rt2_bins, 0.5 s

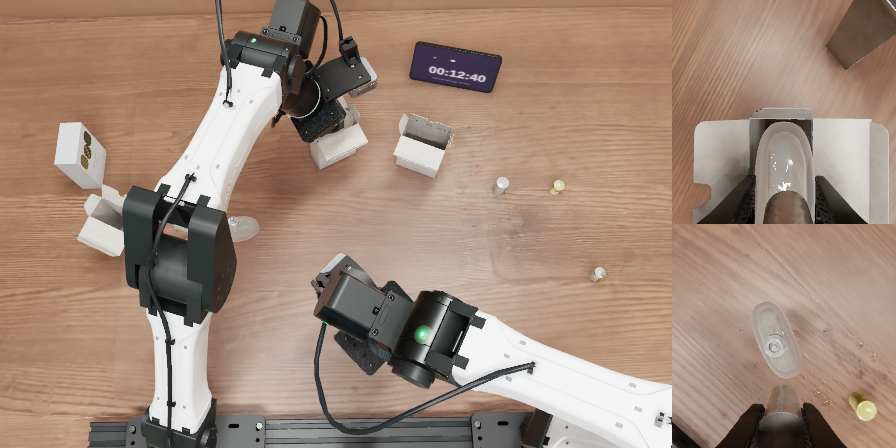R 154 8 128, 24 23 -94, 69 -72 1, 18. L 465 46 129, 18 -41 -90, -90 -44 2, 28. Camera 31 36 905, 32 1 -95, -1 -100 -1

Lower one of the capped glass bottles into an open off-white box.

0 128 129 128 128 128 128 217 128 128 128 128 128 128 192
